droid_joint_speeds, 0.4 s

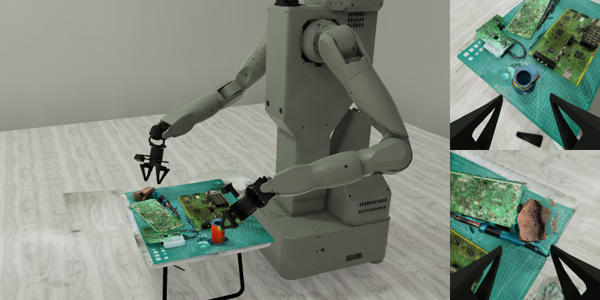R joints -21 -40 40 79 -41 -54 13, 597 -239 70, 26 29 -92, 47 -87 -14, 84. L joints -19 39 -9 -103 4 26 41, 417 264 94, 39 -52 -76, -79 -62 1, 83. Camera 934 1717 926, -31 -89 -34, -95 33 0

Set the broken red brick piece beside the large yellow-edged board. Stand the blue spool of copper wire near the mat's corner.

[-0.24, 0.16, 0.32, -0.38, -0.02, 0.06, 0.07, 0.07, 0.16, -0.12, -0.16, 0.20, -0.08, -0.05, -0.04, 0.07]
